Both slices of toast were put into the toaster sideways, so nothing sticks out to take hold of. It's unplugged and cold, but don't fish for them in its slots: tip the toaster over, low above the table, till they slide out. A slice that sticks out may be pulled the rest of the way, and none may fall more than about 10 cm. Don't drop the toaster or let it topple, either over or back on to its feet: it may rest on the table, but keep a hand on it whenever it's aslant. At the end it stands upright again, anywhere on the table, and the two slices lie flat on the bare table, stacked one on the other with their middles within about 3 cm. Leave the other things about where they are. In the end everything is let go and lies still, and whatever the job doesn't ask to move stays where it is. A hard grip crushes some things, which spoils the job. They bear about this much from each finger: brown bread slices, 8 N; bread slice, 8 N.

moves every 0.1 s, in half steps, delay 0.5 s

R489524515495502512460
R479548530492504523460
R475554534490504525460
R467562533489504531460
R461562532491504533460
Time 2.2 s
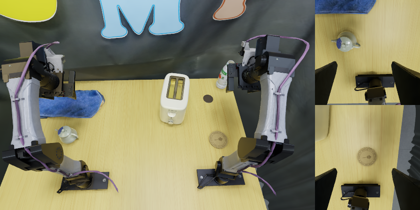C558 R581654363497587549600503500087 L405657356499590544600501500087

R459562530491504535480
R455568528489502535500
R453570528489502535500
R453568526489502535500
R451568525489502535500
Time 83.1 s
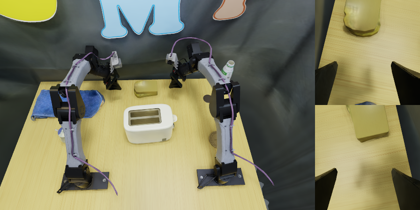C558 R516700413422561513517502598086 L448700411577561517523498403086

hold
hold
hold
hold
hold
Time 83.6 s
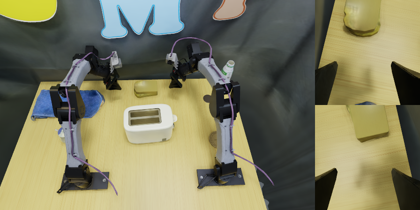C558 R516700413422561513517502598086 L448700411577561517523498403086

done
